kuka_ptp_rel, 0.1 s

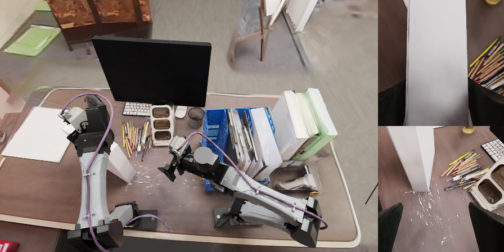R joints 57 53 44 -2 -5 -1, 173 69 279, 45 87 -19, 89 -46 0, 87. L joints 8 66 77 -59 -38 -34, 251 356 295, 43 69 -58, 84 -54 -1, 69. Camera -127 -7 976, 54 -2 -84, -3 -100 0

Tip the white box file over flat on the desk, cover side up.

R: GRIP(87.0)
L: PTP_REL {A1 -0.25, A2 0.12, A3 0.08, A4 0.01, A5 -0.17, A6 -0.16}
L: GRIP(28.6)
